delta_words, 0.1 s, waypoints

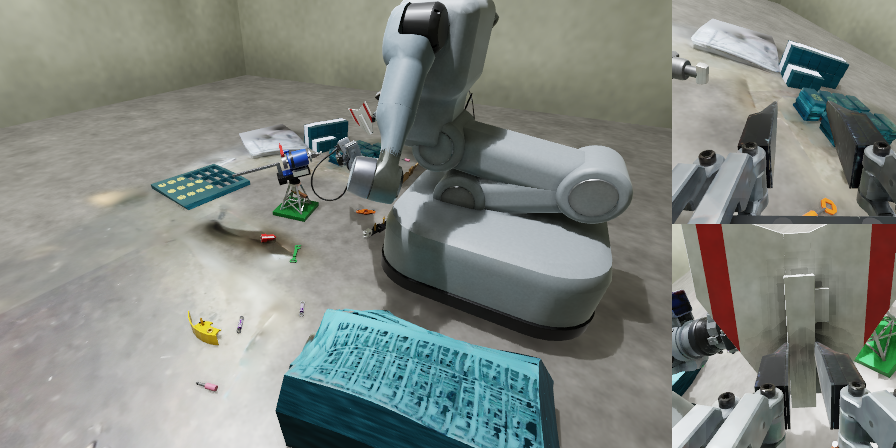R 138 416 1421, -72 29 -63, -47 45 76, 17. L 24 496 1313, -28 10 95, 88 -38 30, 31. Camera 770, 0 54 84, 100 -1 0

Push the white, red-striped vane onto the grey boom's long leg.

R left 14 down 21 away 1 tipnear 8 cw 8 tipright 1 close 17 L right 52 away 29 tipnear 4 cw 3 tipleft 9 open 1
